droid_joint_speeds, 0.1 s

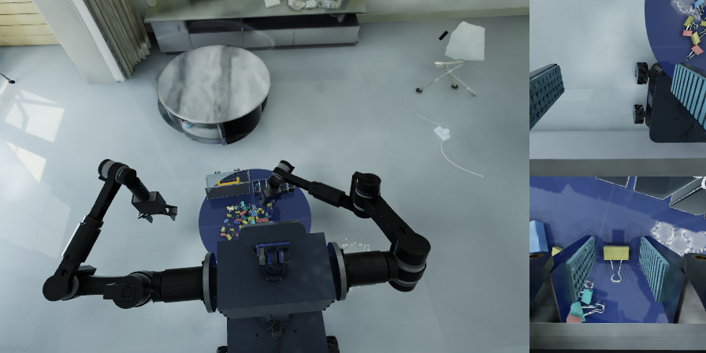R joints -23 102 -36 65 65 36, 495 -25 32, 19 6 -98, 29 -96 0, 40. L joints -17 5 -112 81 -106 152, 322 434 314, -1 -1 -100, 0 -100 1, 84. Camera -198 22 1478, 51 -2 -86, -8 -100 -2

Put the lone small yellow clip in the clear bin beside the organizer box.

[-0.05, 0.02, 0.11, 0.06, -0.14, -0.20, 0.50, 0.00, 0.00, 0.00, 0.00, 0.00, 0.00, 0.00]
